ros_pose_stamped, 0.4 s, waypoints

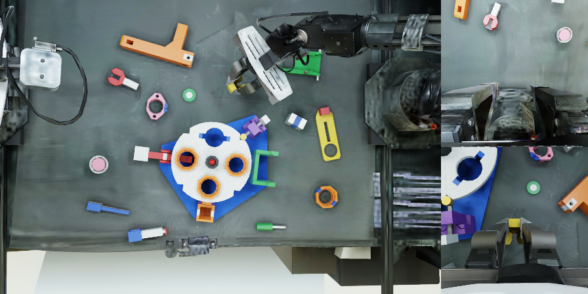R 28 -71 69, -25 46 -85, 86 52 2, 15. L -7 287 242, 0 -9 -100, -100 0 0, 38. Camera -122 0 852, 3 -6 -100, 0 -100 6
right_pose: {position: {x: 0.0279, y: -0.0705, z: 0.0692}, orientation: {x: -0.471, y: -0.839, z: -0.142, w: 0.232}}
right_gripper: {position: 0.0155}
left_pose: {position: {x: -0.0070, y: 0.2870, z: 0.2415}, orientation: {x: 0.708, y: -0.705, z: 0.030, w: 0.031}}
left_gripper: {position: 0.0385}

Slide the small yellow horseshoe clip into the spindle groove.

right_pose: {position: {x: -0.0560, y: -0.0163, z: 0.2058}, orientation: {x: -0.268, y: -0.898, z: -0.205, w: 0.283}}
right_gripper: {position: 0.0000}
left_pose: {position: {x: -0.0070, y: 0.2870, z: 0.2416}, orientation: {x: 0.708, y: -0.705, z: 0.031, w: 0.031}}
left_gripper: {position: 0.0393}
